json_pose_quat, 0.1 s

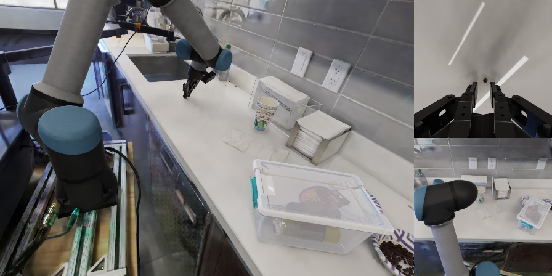R 444 466 28, -19 24 -95, -76 -64 -1, 20. Camera 87 -486 478, 39 73 -57, 91 -39 12
{"arm": {"position": [0.444, 0.466, 0.028], "rotation": [0.070, -0.896, 0.416, 0.140], "gripper": 0.020}}

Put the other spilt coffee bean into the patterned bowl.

{"arm": {"position": [0.443, 0.465, 0.021], "rotation": [0.067, -0.896, 0.416, 0.143]}}
